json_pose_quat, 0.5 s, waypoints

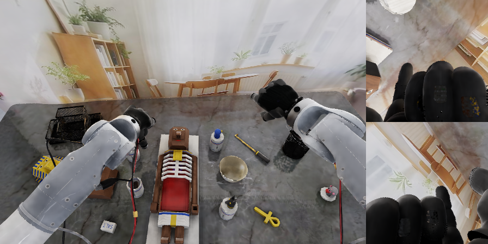R 583 -270 231, 41 11 -90, -87 -25 -43, 38, tips -20 -127 217, -6 -166 202, -6 -114 116, 1 -118 100, 4 -112 83. L 547 127 127, -1 -4 -100, 100 -3 -1, 60, tips -37 129 201, -25 203 194, -14 134 98, -5 130 90, 3 129 80. Camera 98 -12 714, 66 -1 -75, -1 -100 0
{"right": {"position": [0.583, -0.270, 0.231], "rotation": [0.174, -0.778, 0.589, -0.134], "gripper": 0.038, "thumb": [-0.020, -0.127, 0.217], "index": [-0.006, -0.166, 0.202], "middle": [-0.006, -0.114, 0.116], "ring": [0.001, -0.118, 0.100], "little": [0.004, -0.112, 0.083]}, "left": {"position": [0.547, 0.127, 0.127], "rotation": [0.013, 0.718, 0.695, -0.017], "gripper": 0.060, "thumb": [-0.037, 0.129, 0.201], "index": [-0.025, 0.203, 0.194], "middle": [-0.014, 0.134, 0.098], "ring": [-0.005, 0.130, 0.090], "little": [0.003, 0.129, 0.080]}}

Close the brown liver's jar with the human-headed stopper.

{"right": {"gripper": 0.040}, "left": {"position": [0.539, 0.177, 0.114], "rotation": [0.002, 0.704, 0.710, 0.001], "gripper": 0.062, "thumb": [-0.036, 0.129, 0.201], "index": [-0.024, 0.202, 0.194], "middle": [-0.013, 0.134, 0.098]}}
